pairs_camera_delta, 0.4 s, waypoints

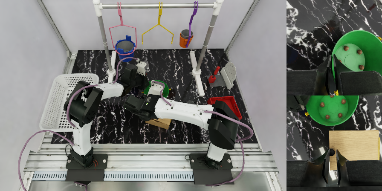R 37 57 815, 19 -27 94, 94 32 -10, 14. L 26 -73 962, 66 -23 71, 74 36 -57, 5. Camera 850, -2 -51 -86

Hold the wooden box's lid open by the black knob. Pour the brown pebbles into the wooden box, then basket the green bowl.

R: position x=+46 y=-19 z=-66 rotation rx=+3.4 ry=-10.7 rz=+5.8 grip=-14 | L: position x=-2 y=-3 z=-2 rotation rx=+0.1 ry=-0.2 rz=-0.2 grip=-5
